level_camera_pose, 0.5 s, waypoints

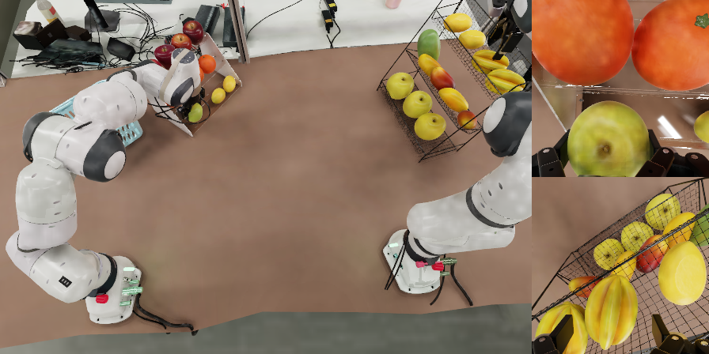R 694 718 739, 8 99 -7, 25 5 97, 84. L -328 1064 763, -17 98 9, 56 2 83, 79. Camera 1158, -2 92 40, 100 2 0
R674680435508599493525505597084 L418766441483598509556502583079

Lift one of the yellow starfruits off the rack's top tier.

R674681434508599493525505597084 L417768443482598511555501583039
